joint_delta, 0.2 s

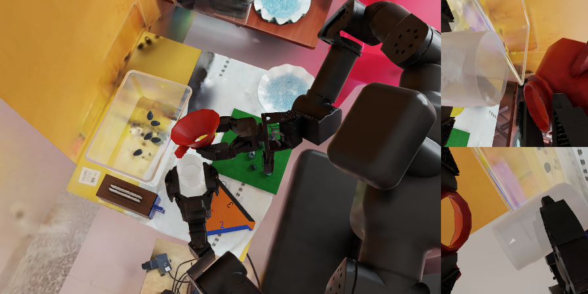R joints -34 -46 94 -112 121 45 42, 434 -36 210, 91 39 -12, -27 80 53, 73. L joints -7 30 -33 -87 20 -6 -34, 442 6 109, 45 -87 -21, -89 -46 0, 71. Camera 252 300 1317, 10 -29 -95, -95 -32 0

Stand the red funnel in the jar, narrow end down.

R474516508525561445521459 L500500500500500500500458
